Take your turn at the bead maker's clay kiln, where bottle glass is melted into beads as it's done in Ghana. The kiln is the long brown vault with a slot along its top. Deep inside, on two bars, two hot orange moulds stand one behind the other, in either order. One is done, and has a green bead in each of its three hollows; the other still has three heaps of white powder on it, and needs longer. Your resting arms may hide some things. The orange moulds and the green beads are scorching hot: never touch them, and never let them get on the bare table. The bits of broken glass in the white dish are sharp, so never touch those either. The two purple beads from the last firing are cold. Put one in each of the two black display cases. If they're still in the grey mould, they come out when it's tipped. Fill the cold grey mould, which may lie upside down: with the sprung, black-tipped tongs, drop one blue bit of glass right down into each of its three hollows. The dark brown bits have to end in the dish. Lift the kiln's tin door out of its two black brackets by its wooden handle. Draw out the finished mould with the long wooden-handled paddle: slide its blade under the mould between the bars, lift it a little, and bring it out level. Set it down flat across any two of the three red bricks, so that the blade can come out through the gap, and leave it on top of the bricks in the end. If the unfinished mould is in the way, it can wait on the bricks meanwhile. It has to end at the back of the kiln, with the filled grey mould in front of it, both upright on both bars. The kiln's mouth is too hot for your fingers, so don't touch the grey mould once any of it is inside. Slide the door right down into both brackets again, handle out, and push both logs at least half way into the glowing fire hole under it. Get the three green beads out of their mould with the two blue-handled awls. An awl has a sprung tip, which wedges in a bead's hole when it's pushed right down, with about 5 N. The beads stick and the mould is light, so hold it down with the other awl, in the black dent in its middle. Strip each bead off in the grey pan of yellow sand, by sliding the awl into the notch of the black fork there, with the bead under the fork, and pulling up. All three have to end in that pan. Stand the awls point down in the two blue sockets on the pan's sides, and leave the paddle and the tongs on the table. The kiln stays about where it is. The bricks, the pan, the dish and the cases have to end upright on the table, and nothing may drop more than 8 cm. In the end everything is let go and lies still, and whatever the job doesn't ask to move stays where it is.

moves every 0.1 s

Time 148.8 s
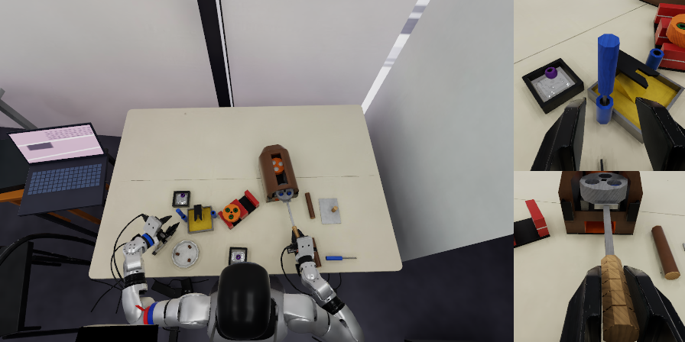C565 R530747307481532593598500520017e561724226 L419746318556541572579498439038e410719243

R494501506e502503512
R495500507499500500490e503501513
R496500507
R497500508
R497501506
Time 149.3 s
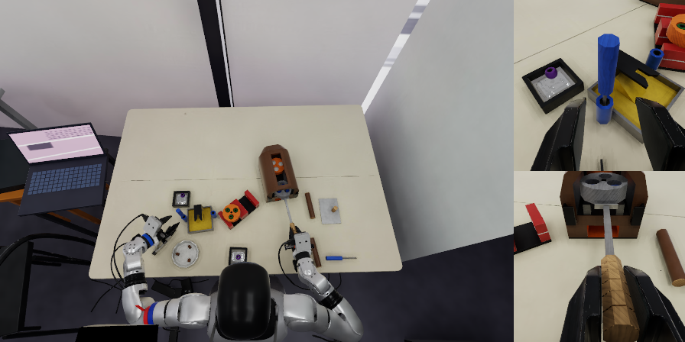C565 R528747310481533593598500520017e562726231 L419746318556541572579498439038e410719243

R497501507500501499490
R497500508
R497500508
R497501508
R497501508
